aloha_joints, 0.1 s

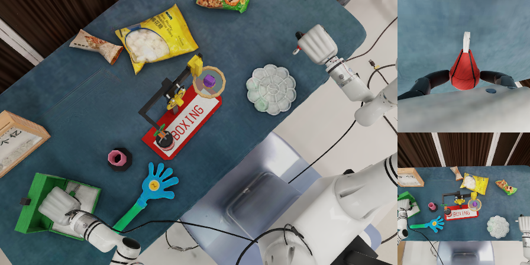R joints 22 -91 -10 -76 -56 96 -59, 367 -450 68, 38 -40 -84, 93 17 34, 43, tips 0 96 124, -12 134 148, -18 69 92, -34 75 80, -51 77 69. L joints -35 -102 -28 -35 57 37 27, 524 450 15, 23 -13 -97, 96 22 19, 13, tips -3 100 113, 16 116 144, 20 69 88, 37 74 78, 53 77 69. Camera 256 158 1052, 13 -14 -98, -69 -73 1
[-0.612, -1.773, -0.490, -0.619, 0.986, 0.641, 0.473, 0.13, -0.003, 0.100, 0.113, 0.016, 0.116, 0.144, 0.020, 0.069, 0.088, 0.037, 0.074, 0.078, 0.053, 0.077, 0.069, 0.389, -1.581, -0.181, -1.328, -0.985, 1.676, -1.029, 0.41, 0.000, 0.096, 0.124, -0.012, 0.134, 0.148, -0.018, 0.069, 0.092, -0.034, 0.075, 0.080, -0.051, 0.077, 0.069]

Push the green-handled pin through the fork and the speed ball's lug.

[-0.587, -1.697, -0.518, -0.765, 0.899, 0.656, 0.590, 0.00, -0.003, 0.100, 0.113, 0.016, 0.116, 0.144, 0.020, 0.069, 0.088, 0.037, 0.074, 0.078, 0.053, 0.077, 0.069, 0.389, -1.581, -0.181, -1.328, -0.985, 1.676, -1.029, 0.00, 0.000, 0.096, 0.124, -0.012, 0.134, 0.148, -0.018, 0.069, 0.092, -0.034, 0.075, 0.080, -0.051, 0.077, 0.069]
